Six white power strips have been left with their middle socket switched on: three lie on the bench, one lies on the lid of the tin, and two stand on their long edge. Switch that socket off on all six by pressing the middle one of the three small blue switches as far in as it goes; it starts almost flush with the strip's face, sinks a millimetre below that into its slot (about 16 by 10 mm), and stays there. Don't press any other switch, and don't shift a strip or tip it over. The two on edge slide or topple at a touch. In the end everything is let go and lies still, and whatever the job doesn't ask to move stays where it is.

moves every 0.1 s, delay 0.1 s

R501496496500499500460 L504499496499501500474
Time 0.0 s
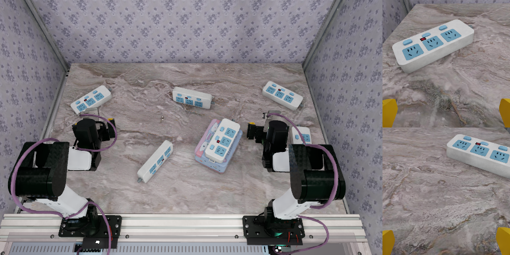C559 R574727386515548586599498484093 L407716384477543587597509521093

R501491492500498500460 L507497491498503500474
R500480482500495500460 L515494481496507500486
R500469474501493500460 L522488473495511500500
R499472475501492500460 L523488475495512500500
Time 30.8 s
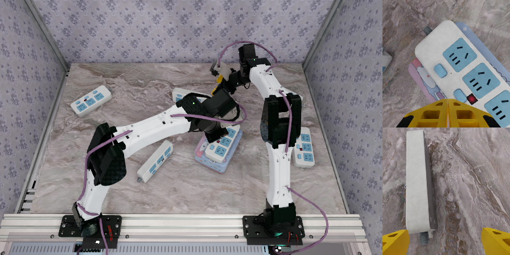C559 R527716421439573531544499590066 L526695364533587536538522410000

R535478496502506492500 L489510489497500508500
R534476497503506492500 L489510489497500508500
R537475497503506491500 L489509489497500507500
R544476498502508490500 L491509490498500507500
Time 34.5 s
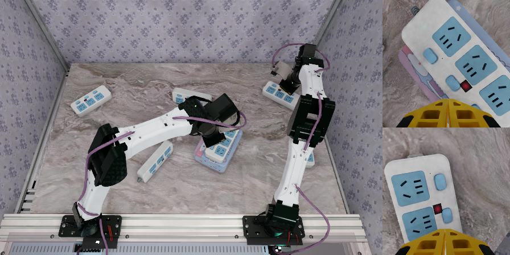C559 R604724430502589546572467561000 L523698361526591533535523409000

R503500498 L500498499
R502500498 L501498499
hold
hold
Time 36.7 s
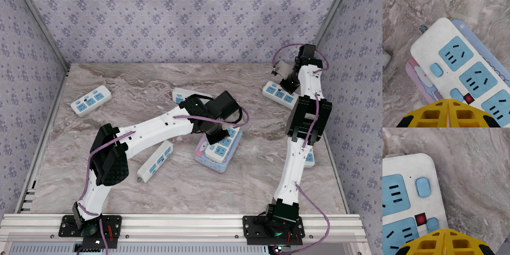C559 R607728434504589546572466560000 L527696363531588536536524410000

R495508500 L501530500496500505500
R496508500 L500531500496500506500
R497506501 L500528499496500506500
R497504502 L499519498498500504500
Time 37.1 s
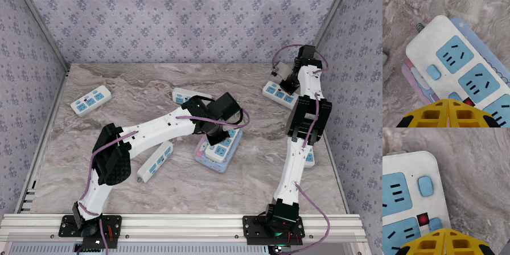C559 R606730433503589545572467561000 L527701363528590534536523409000

R497502502 L499507499
R498501501 L498499499
L499498500
L499498500
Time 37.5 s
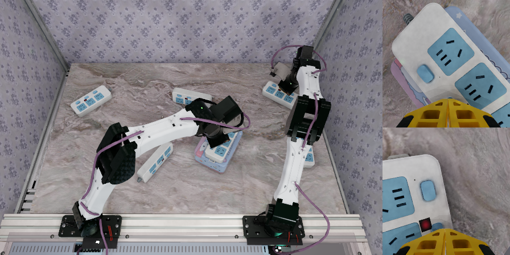C559 R605731434503589545572467561000 L527704363526591533535523409000

L499497500
L499497500
L499497500
L500497500
L500496500
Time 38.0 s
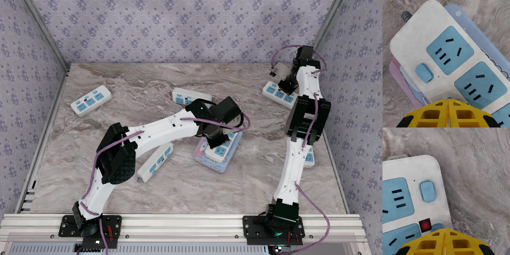C559 R605731434503589545572467560000 L527705363526591533535523409000

L500495501
L500495501
R500501500 L500497501
R498502500 L499498501
R499503500 L499500501
R499503501 L499502500
R499502502 L500501500
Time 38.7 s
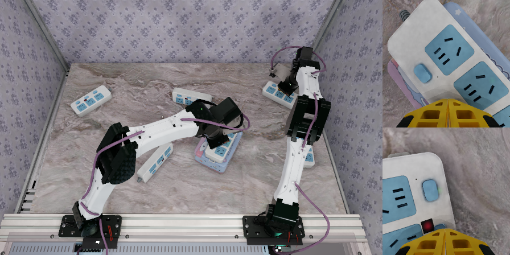C559 R605732433503590544573467561000 L527705363526591533535523409000

R499502501 L499501500
R499503500 L498503499
R498504499 L497504498
R498504497 L497504498
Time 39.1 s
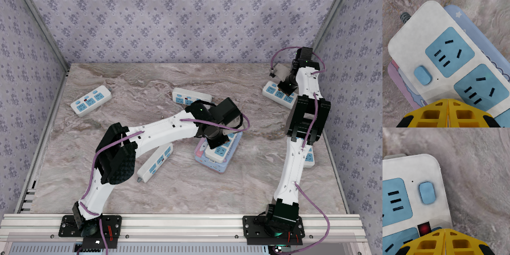C559 R606732434504589546572466560000 L527705363527590534536523409000

R498504497 L497504499
R498504497 L497504499
R498504496 L497504499
R498504497 L497504499
R498504497 L497504499
R498504497 L497504498
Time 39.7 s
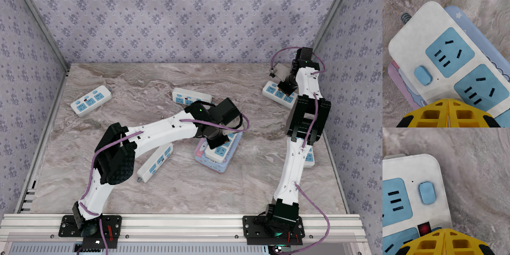C559 R606732434504588547572466560000 L527705363528590534536523410000

R498504497 L497504498
R498504497 L497503498
R498504496 L497503499
R498504497 L497503499
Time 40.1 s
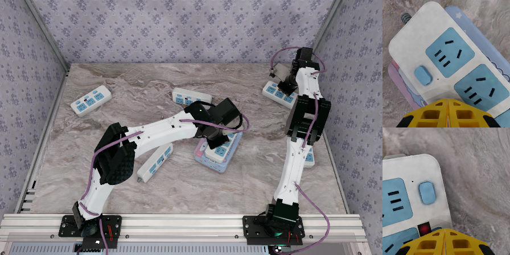C559 R606732434504588547572465560000 L527705363528590534536523410000

R498504497 L497503499
R498504497 L498503498
R498489497 L498489499
R498475498 L498476500
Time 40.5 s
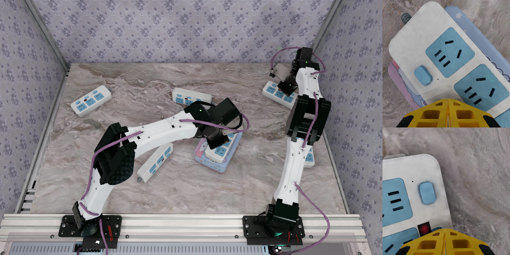C559 R606732434504588547572465560000 L527705363528590534536523410000

R499460489499506503500 L487461506
R500448482500511505500 L480450513
R500456472500515507500 L468464516501501499500
R501454468503517507500 L459471520
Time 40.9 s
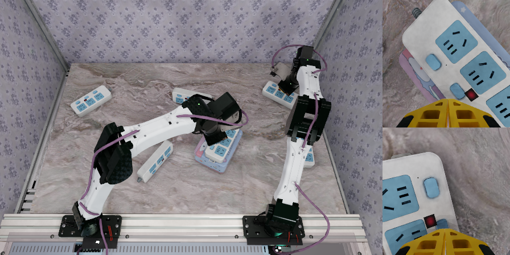C559 R604731429503591541578473556000 L521699365522592532536523410000

R502453471506518506500 L459476519503503497500
R507454489510514503500 L475480511503505496500
R511458495512515502500 L482484512503506494500
R511463492512516502500 L482487514503506493500
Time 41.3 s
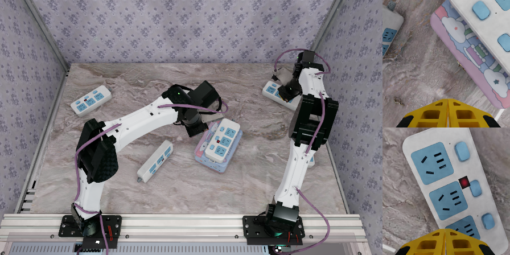C559 R602727418503593537587479545000 L506698369518593532536524410000

R510466483510517504500 L475487518504506493500
R510461493511513502500 L484482520506505491500
R512458496513514501500 L486480521507505490500
R511460494513515502500 L486481521507506490500
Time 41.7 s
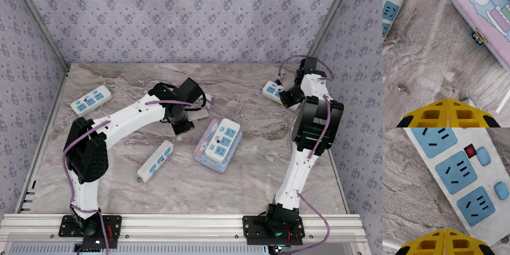C559 R602728410504593536593484533000 L495700373516594530536523410000

R509464485511517503500 L479484522506507491500
R510463493511514502500 L486482521507506492500
R511463494512514501500 L486482521507506492500
R510464492512515502500 L485483520507507492500
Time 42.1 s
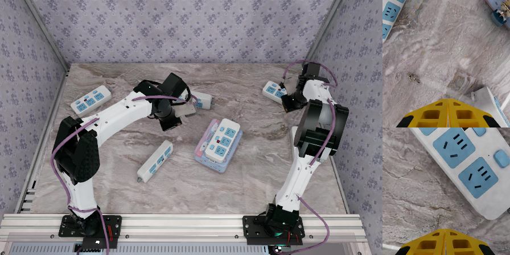C559 R601727403505593536597488519000 L484701377516594530535522409000

R510466484511517503500 L478485521507507492500
R511465493511513501500 L484483521507505492500
R511465494511514501500 L484482522508506492500
R510467492511515502500 L484483522508507492500
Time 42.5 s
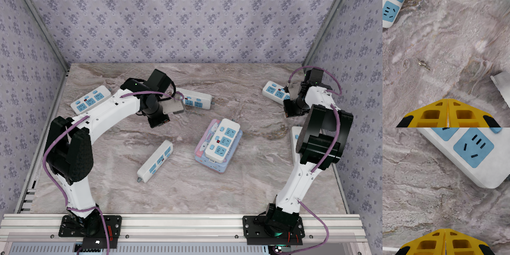C559 R601726396506593536599491505000 L474703381517594529535522409000

R509470484510517503500 L477485522508507492500
R510469491510513501500 L483483521508506493500
R511468493510514501500 L484483522509506493500
R510470491510515502500 L483483523509507493500
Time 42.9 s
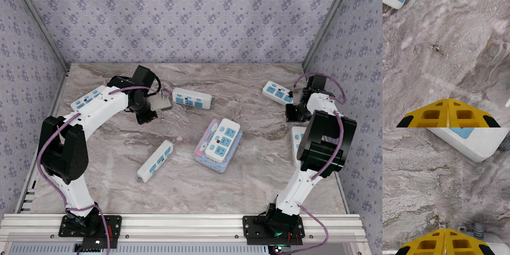C559 R601726389507593535600496492000 L464704384517594529535521409000

R510473483509517503500 L477485524509508493500
R510472490509513501500 L482484522509506494500
R510473492510513501500 L482485522509507494500
R509474491510514502500 L482486522509508494500
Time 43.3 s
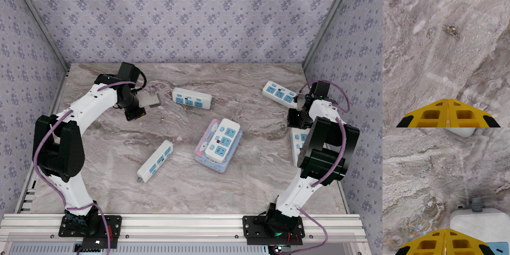C559 R601726382508594534597500478000 L454705388518594529534522409000

R509477483509517503500 L476488524508508494500
R509475491510513501500 L481489522508506495500
R508475493510513501500 L481492523507506496500
R508477491510514502500 L481494525507507496500
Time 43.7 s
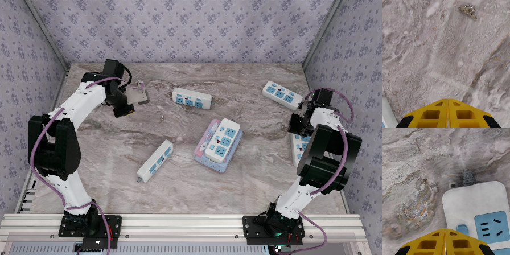C559 R600726375509594533593504464000 L443704391519593530533523409000

R509480485509517503500 L475497528507507496500
R509478491509513502500 L480496527507506496500
R508479493510513502500 L480495529507507496500
R508480492510513502500 L480494531508508496500
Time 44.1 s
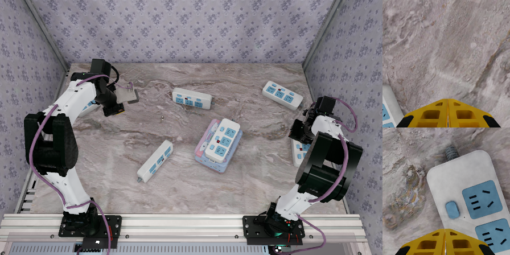C559 R600727368509594532587508451000 L433707394519594530533523408000

R507483486509515503500 L473495534508507496500
R507481493509511502500 L478496528507506496500
R506480498510510501500 L478497527507506496500
R506481499510509501500 L478497527507507496500
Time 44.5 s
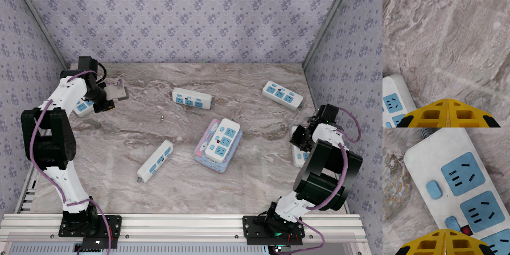C559 R601728362510595531579511440000 L423708399519593531532524408000

R506483495509510501500 L471498531507507497500
R506481499509507501500 L477497526506506497500
R506481503509505500500 L477499524505506497500
R505480505509504499500 L477500523505507497500
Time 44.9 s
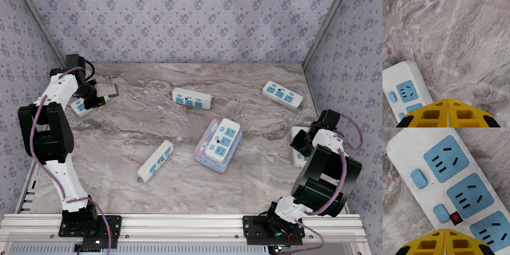C559 R600729358510595530574513434000 L414710404519592533531527409000

R505482503509503499500 L470502526505506497500
R505481505509502499500 L476502519504505497500
R506480508509501498500 L476503518503505497500
R505479510509501498500 L478503519503506496500
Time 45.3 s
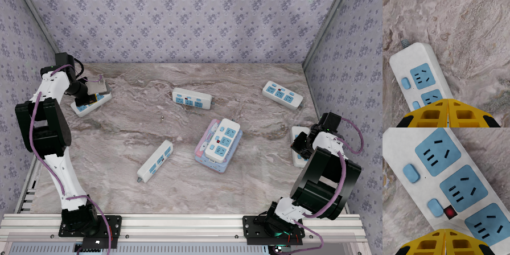C559 R600730356510595530572514432000 L403712409519592534529528409000

R505479510509500498500 L476503522504506496500
R505479510508500498500 L478504517503505496500
R505479510508500497500 L483504513502505496500
R505482510507500497500 L489502513502506496500
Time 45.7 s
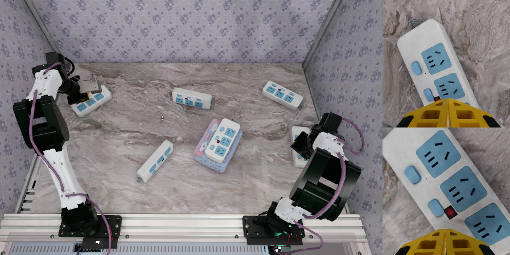C559 R601728357511594533571516432000 L394715414519592535528529409000

R504486509506500498500 L491501513503506496500
R504491507503500499500 L492501511503505496500
R503494505 L493501509502504496500
R503495504 L494500510502504496500
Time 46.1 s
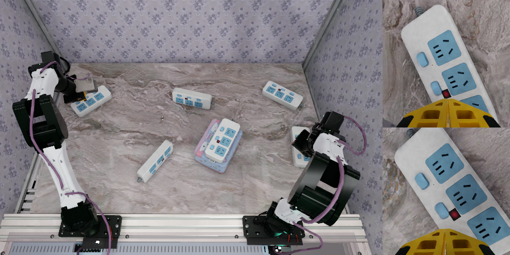C559 R601725359512592537572518433000 L390716415519592535527529408000

R501498502 L495500510502504496500
L495501509502503496500
L495502508502503496500
L497501507502503496500
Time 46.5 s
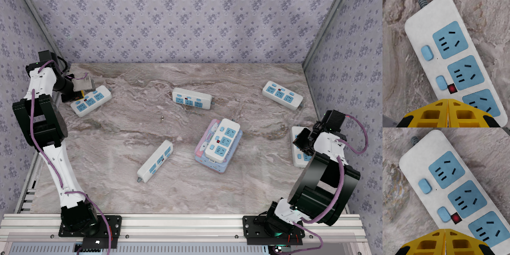C559 R602725360512592537572518433000 L388716417519592535526529408000

L499500507503503496500
L501499506503503495500
L502499507503503495500
L502499507503503496500
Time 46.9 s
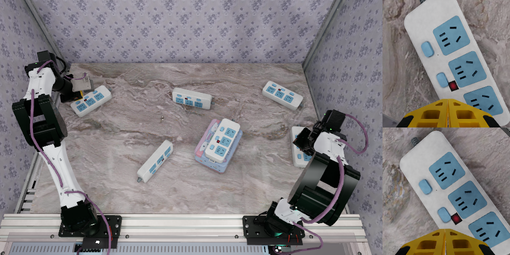C559 R602724360512592538572518433000 L387716417519592535526529408000

L502499507503503496500
L502499505502502496500
L501499504501502497500
L501499502
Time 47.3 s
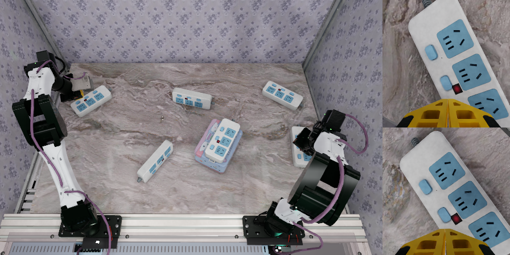C559 R602724360512592538572518433000 L387716418523590536525530408000

hold
L501501498
hold
hold
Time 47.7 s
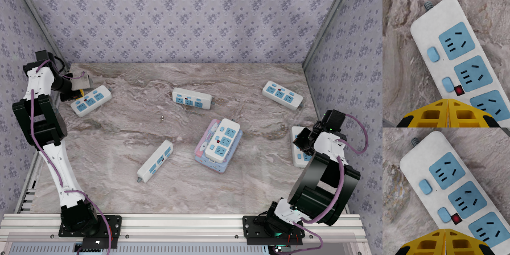C559 R602724360512592538572518433000 L388716419524590536524530408000

hold
R500503501 L501503502
R500505504 L502505504
R501508507 L503508507
R501510510 L504509510
R501507510 L504506510
R502505511 L504505510
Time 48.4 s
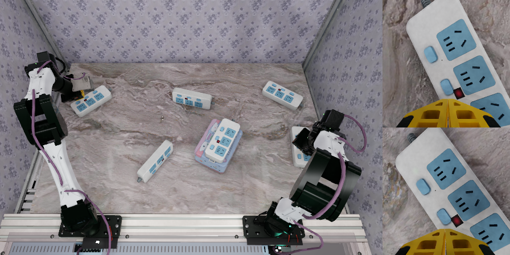C559 R601727360511593535571518432000 L387719419525590535525529408000

R503503512503500498500 L504504510
R503504512503500498500 L505504510
R503506510 L506506510
R503507509 L506506510
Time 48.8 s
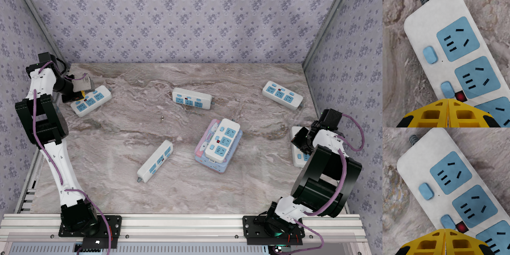C559 R601728362511593536571519432000 L388721420525591534524528407000

R502507507 L504505510502499502500
R501507505 L503505508502498502500
R501506503 L503504508502498502500
R501506502 L502504508502498502500
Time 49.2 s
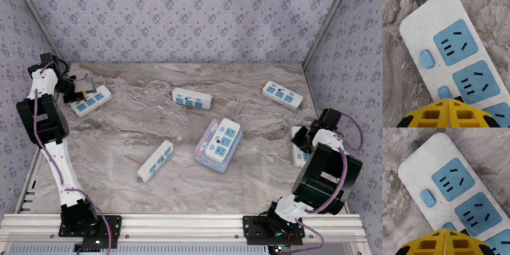C559 R602729364511592538571519432000 L388722420525591534524528407000

R500506501 L503504507502498501500
R500507500 L503504507
R500506500 L503504506
R499506499 L503504506
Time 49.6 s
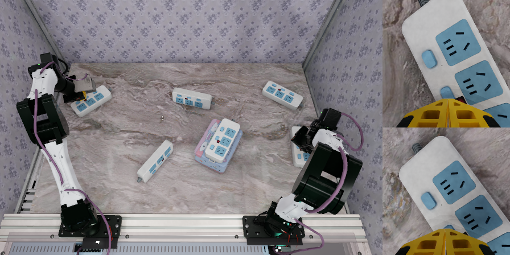C559 R602729365512592538571519432000 L388722421525590535525529407000

R498506498 L503504505
R499505497 L501501504
R499504497 L499501502
R500502498 L497501500
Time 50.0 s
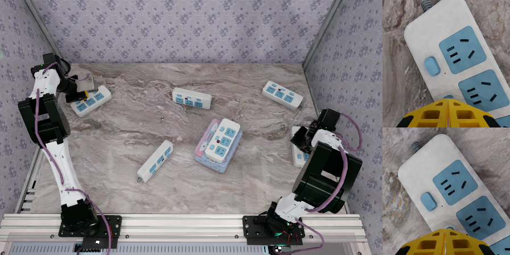C559 R602730365512592538571519433000 L390723422525590536525530408000

L497500499
L498500499
L498499499
hold
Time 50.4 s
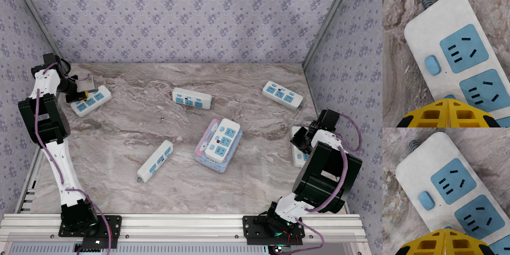C559 R602730364512592538571519432000 L389723422524590536526530408000

hold
R500501500 L501500500
R500502500 L502501501
R500504500 L501503501
R500505500 L500504501
R500505500 L500505501
R500505500 L501507500
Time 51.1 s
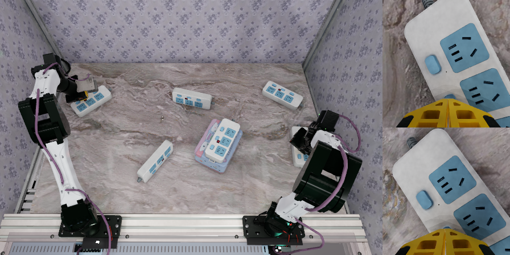C559 R602732364512592537571518432000 L389723422524590536525530408000

R500504500 L501508499
R499505498 L501508499
R499504498 L500505500
R499504498 L500504500
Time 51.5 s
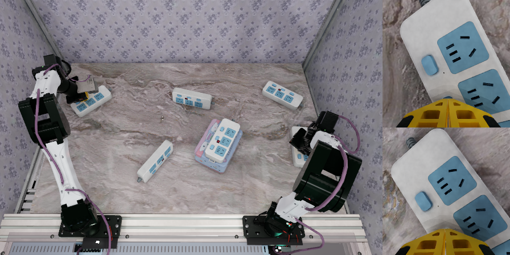C559 R602732365513591539572519433000 L389724422524590536525530408000

R498504497 L501504499
R498504496 L501504499
R498504496 L501504499
R498504496 L501504499
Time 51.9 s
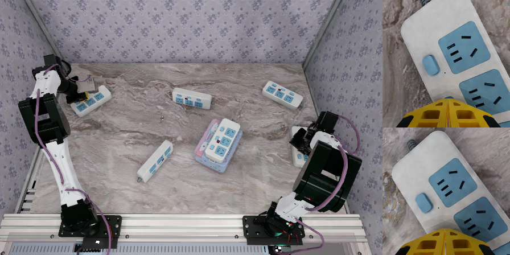C559 R602732365513591539572519433000 L389724422524590536525531408000

R498504496 L501504499
R498504496 L501504498
R498504496 L501504498
R498504496 L501504498
R498504496 L501504498
R498504496 L501504498
R498504496 L501504498
R498493497 L501492498
R499482498 L501480499
R499464497 L500460497499499499500
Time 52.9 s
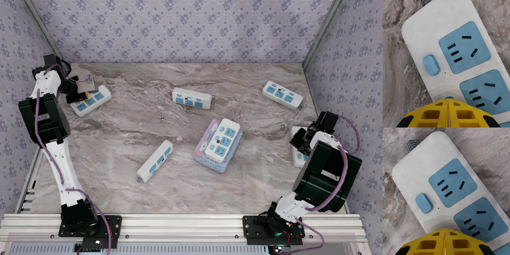C559 R602732365513591539572519433000 L389724423524590537525531408000

R499446498 L500441496500497499500
R500432495 L499436485499494497500
R499427490503500498500 L501437471498492496500
R496438482501500499540 L501440463498492495540
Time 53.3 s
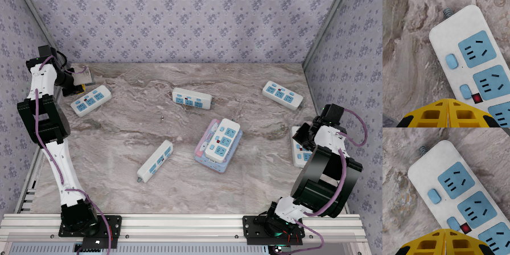C559 R602719364512592538571519432000 L389713422523590537529530409000

R495450477499499500540 L498436463501492496540
R496463479499499501540 L496444470502493497540
R497469484500499500540 L499458476502495497540
R498474491502499499540 L502473483500497497540
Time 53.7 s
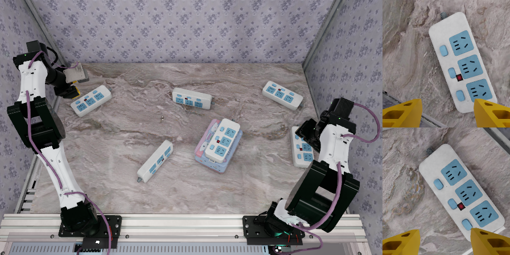C559 R601710358511593535570517431065 L387701415521589540535531412066

R499476497503498498527 L504480486500499497527
R501477500504498498511 L503479490501499497511
R502477501505498497500 L503478491
R502476502505499497500 L503477492
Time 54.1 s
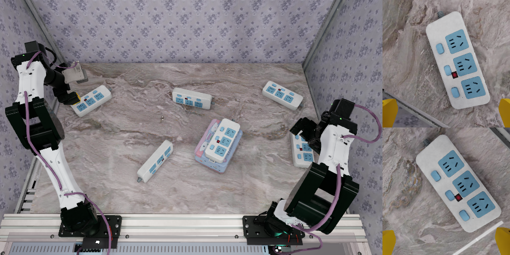C559 R600710356510594533570516431092 L387701414522590539536529411093

R502476503506499497500 L503477492
R502479503505499498500 L502477493
R501488501503499499500 L502480496503500499500
R499497500 L501487499
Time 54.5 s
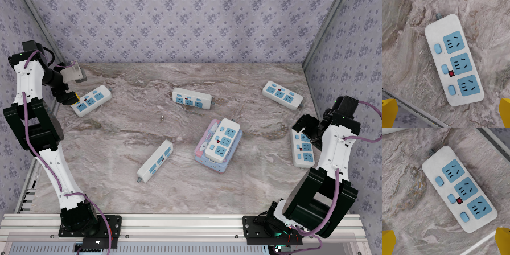C559 R601704357513592537571517432092 L388697412523589539538529412093

R498501500 L501495502
R498501501 L500500503
L499501503
L499502502
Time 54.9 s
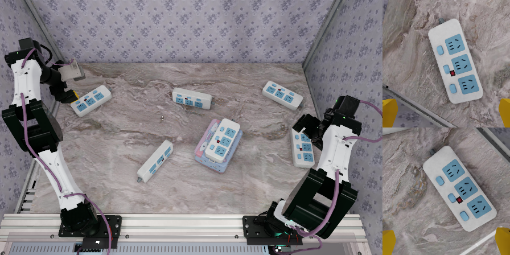C559 R600704357512592537572518433092 L388695412523588540537530412093

L499503502
L499504501
L500504501
L500505501
